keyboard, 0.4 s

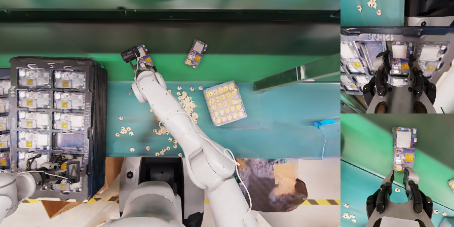R -124 818 183, -20 87 45, 89 -3 46, 24. L -397 698 -212, 25 97 7, -1 7 -100, 48. Camera 854, -1 100 -2, 100 1 0

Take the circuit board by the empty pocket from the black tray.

R> z2 L> f7 s1 k1 j1 x1
